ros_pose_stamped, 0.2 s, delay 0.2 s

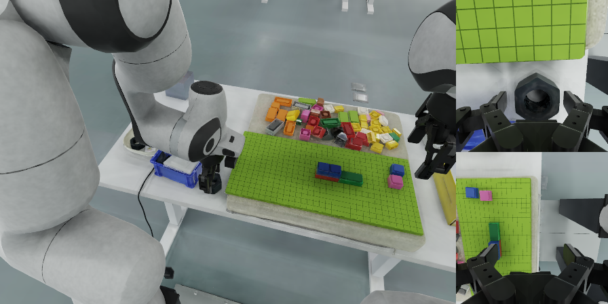R 332 -247 267, 1 1 -100, -100 -1 -1, 85. L 379 186 -16, 0 0 -100, -100 2 0, 74. Camera -115 2 679, 65 18 -74, 26 -96 0
right_pose: {position: {x: 0.3324, y: -0.2470, z: 0.2672}, orientation: {x: -0.710, y: 0.704, z: -0.002, w: 0.008}}
right_gripper: {position: 0.0849}
left_pose: {position: {x: 0.3788, y: 0.1858, z: -0.0164}, orientation: {x: -0.702, y: 0.713, z: 0.002, w: 0.001}}
left_gripper: {position: 0.0736}

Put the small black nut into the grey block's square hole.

left_pose: {position: {x: 0.3785, y: 0.1839, z: -0.0164}, orientation: {x: -0.700, y: 0.714, z: 0.002, w: 0.001}}
left_gripper: {position: 0.0737}
